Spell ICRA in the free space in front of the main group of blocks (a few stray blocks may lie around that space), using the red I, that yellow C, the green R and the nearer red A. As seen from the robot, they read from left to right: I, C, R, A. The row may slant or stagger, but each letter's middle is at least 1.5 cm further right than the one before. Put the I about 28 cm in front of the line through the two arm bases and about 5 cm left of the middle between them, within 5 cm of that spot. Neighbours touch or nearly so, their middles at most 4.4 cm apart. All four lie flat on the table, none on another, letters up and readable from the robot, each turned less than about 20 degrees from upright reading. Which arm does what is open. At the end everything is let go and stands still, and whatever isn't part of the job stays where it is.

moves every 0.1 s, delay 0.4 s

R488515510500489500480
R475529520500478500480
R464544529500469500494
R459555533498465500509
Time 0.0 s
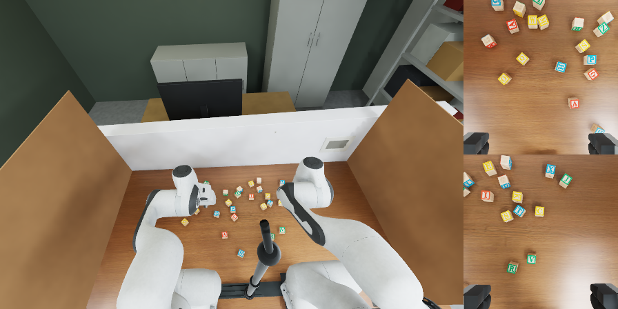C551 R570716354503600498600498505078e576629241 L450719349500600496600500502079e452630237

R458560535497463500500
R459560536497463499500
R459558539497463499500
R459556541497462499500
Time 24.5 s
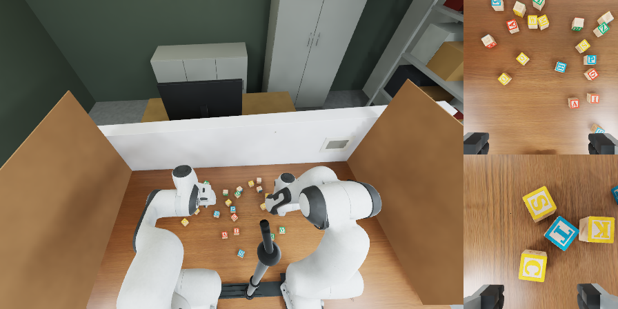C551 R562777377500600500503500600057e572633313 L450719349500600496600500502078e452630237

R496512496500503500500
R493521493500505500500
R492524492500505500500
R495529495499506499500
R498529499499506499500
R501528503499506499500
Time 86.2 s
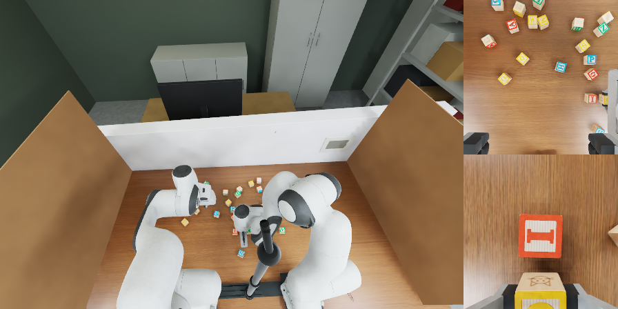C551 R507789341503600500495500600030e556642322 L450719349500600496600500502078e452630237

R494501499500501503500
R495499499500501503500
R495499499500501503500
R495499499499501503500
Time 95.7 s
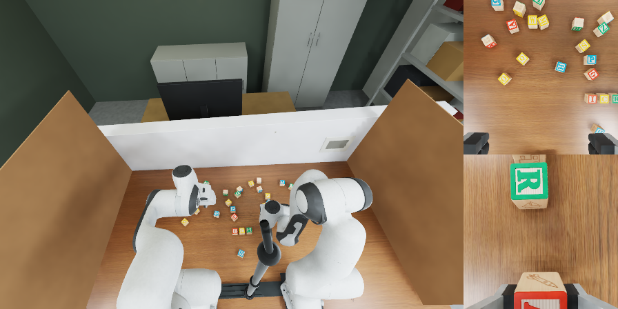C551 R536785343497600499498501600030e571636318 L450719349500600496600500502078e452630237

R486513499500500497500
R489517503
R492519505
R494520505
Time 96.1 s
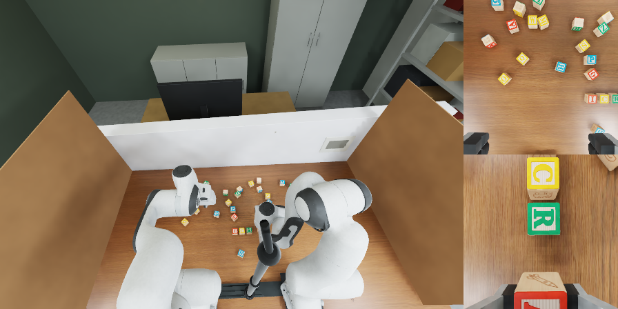C551 R530784340498600500495500600030e568635315 L450719349500600496600500502078e452630237

R493520505
R492519505
R491519505
R492517505
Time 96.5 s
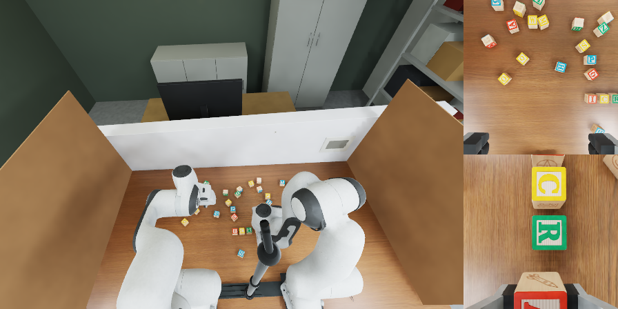C551 R528785340498600500495500600030e566636316 L450719349500600496600500502078e452630237

R493515504
R495512504
R496510503
R497509503
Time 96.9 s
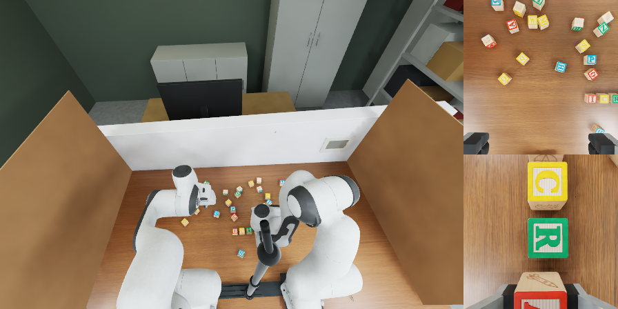C551 R527788340499600500495500600030e564638320 L450719349500600496600500502078e452630237

R498509503
R497508503
R498506502
R499504501
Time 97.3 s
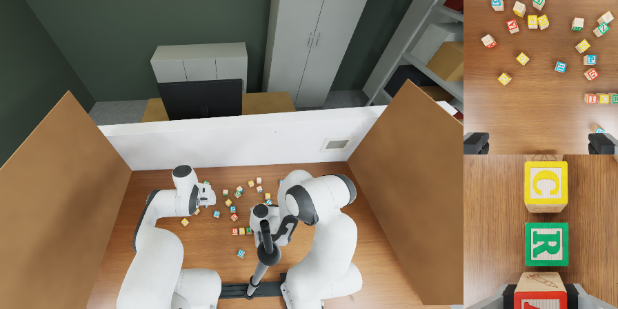C551 R526789341499600500495500600030e563640322 L450719349500600496600500502078e452630237

hold
hold
R501498500
R501498500
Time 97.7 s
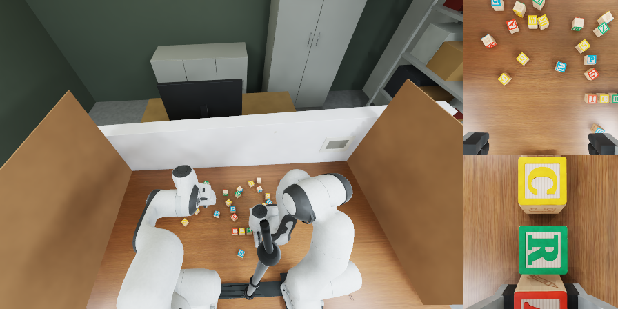C551 R525791341500600500495500600030e562641323 L450719349500600496600500502078e452630237

R501498500
R501498500
R501498500
R501498500
R501498500
R500498500
R500498500
R500498500
R500498499
R500498499
R500499498
R500499498
R500499498
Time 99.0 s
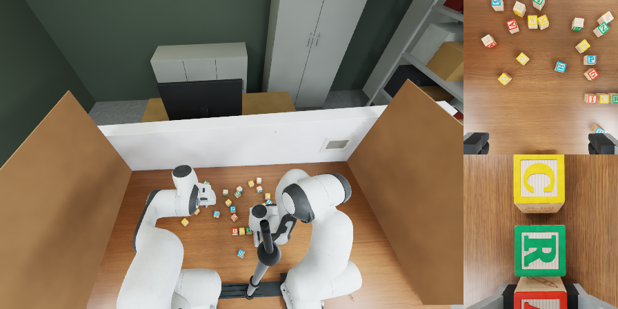C551 R526792342500600500496500600030e562641324 L450719349500600496600500502078e452630237

hold
hold
hold
R501500500500501500529
R501500500500501500529
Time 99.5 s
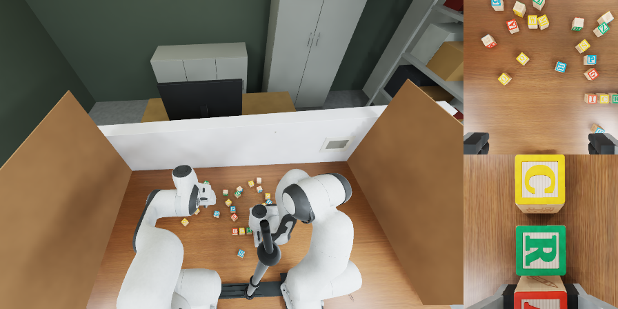C551 R525791341500600500495500600030e562641323 L450719349500600496600500502078e452630237

R501498500500501500519
R501497500
R501494501
R500492500
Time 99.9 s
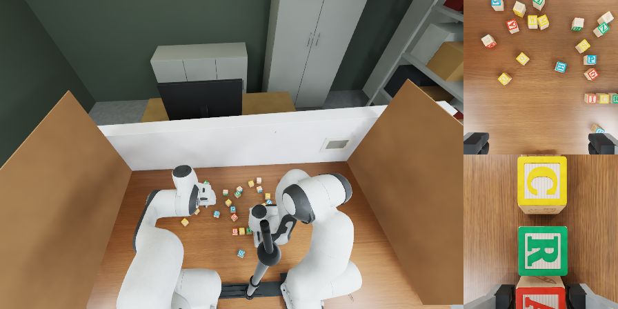C551 R525791341500600500495500600059e562641323 L450719349500600496600500502078e452630237

R500484500
R501478500
R503465501
R507454501
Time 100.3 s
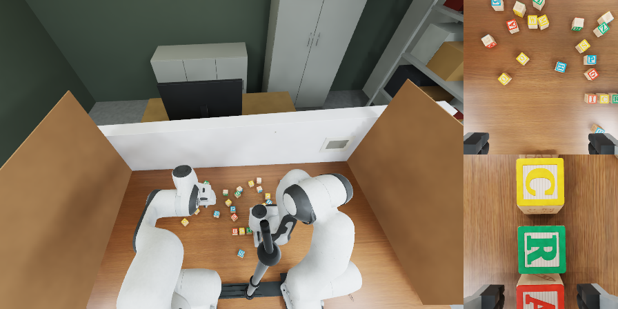C551 R525790341500600500497500600056e563640321 L450719349500600496600500502078e452630237

R514442504501497500500
R523435505502497499500
R532431508503496498500e453472346
R539425510503496498500e451484336
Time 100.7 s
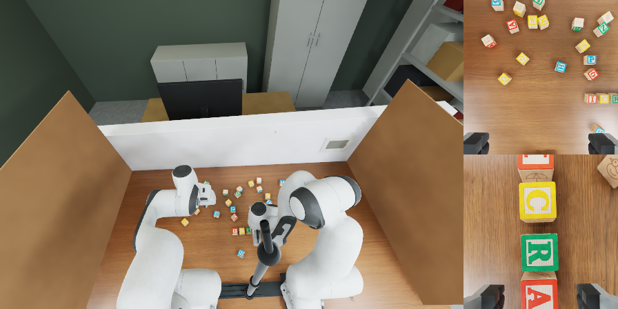C551 R523783342499600498499502600056e566635313 L450719349500600496600500502078e452630237

R532435508503496499500e456491356
R532425509504496501500e464501353
R529416511505495503500e473510356
R518430509506494503500e483513386
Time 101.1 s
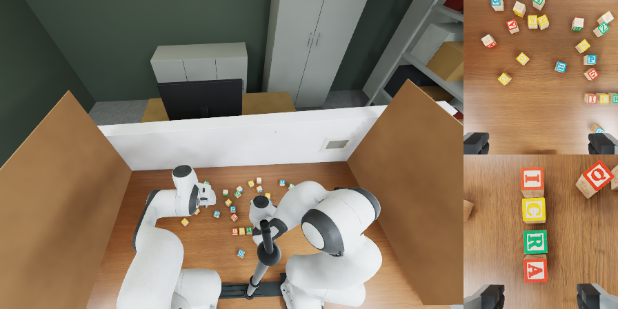C551 R528771344501600497499503600056e564627293 L450719349500600496600500502078e452630237

R509449507507495503500
R502473503505496502500
R500491500502497502500
R499498500501497502500
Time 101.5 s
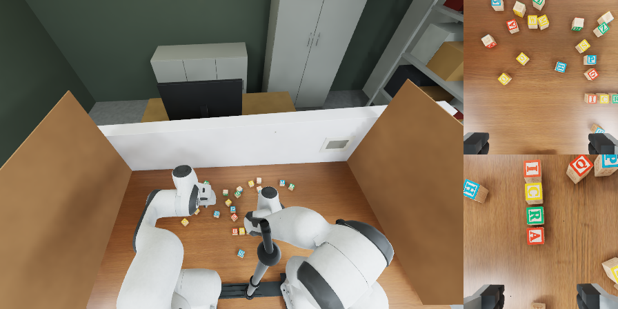C551 R536757346502600495500505600056e557625270 L450719349500600496600500502078e452630237

R498499502500498503500
R496499503500498503500
R496499503
R496500502
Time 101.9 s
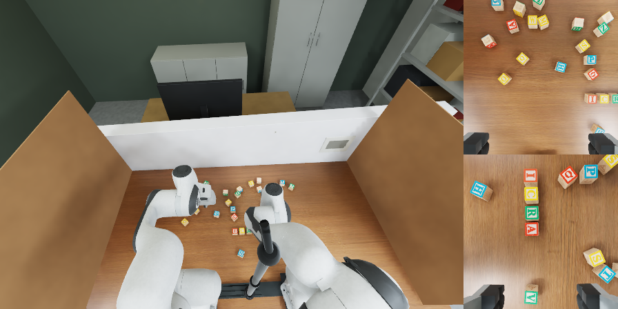C551 R539748346502600500497500600056e554628252 L450719349500600496600500502078e452630237

R496500502
R497500502
R498500503
R498500503
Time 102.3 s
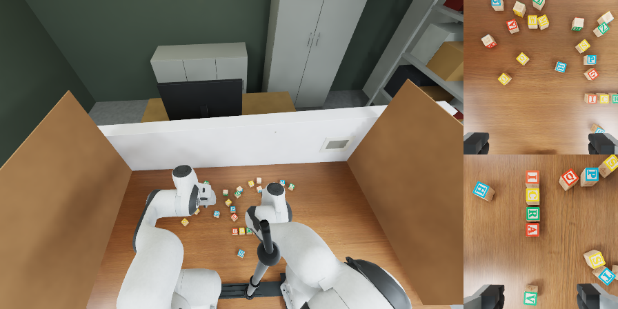C551 R538748346500600499495501600056e555628252 L450719349500600496600500502078e452630237

R499500502
hold
hold
hold
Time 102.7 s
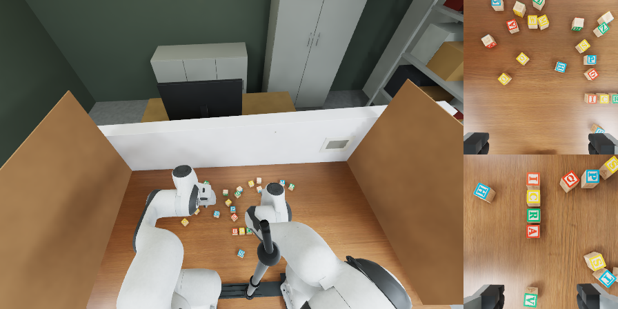C551 R538748347500600499495500600056e555628253 L450719349500600496600500502078e452630237

hold
hold
hold
hold
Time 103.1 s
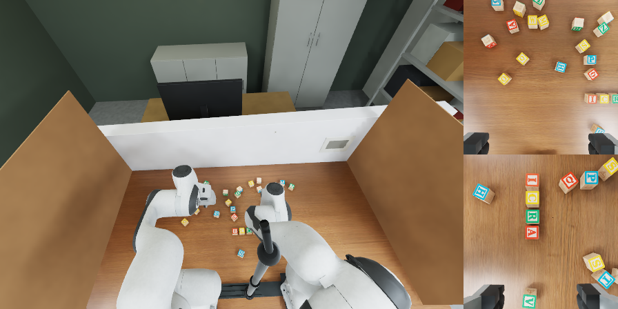C551 R538748347499600500495500600056e555628253 L450719349500600496600500502078e452630237

hold
hold
hold
hold
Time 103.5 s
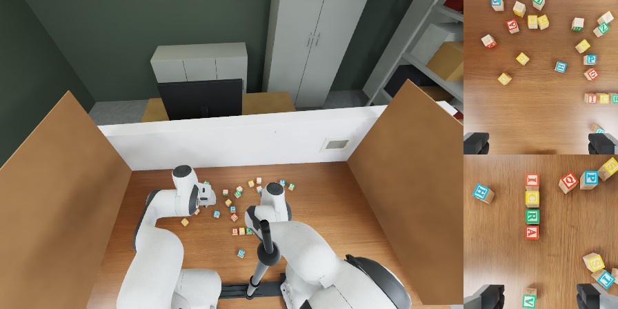C551 R538748347499600500495500600056e555628253 L450719349500600496600500502078e452630237

hold
hold
hold
hold
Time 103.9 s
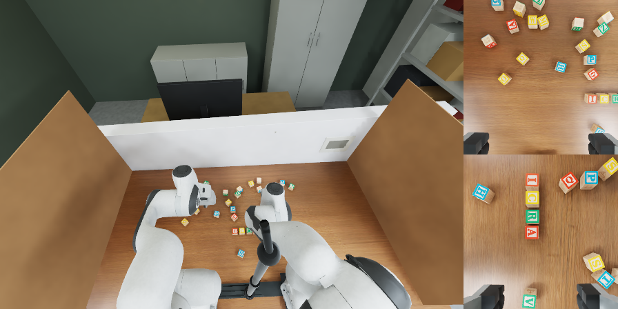C551 R538748347499600500495500600056e555628253 L450719349500600496600500502078e452630237

done
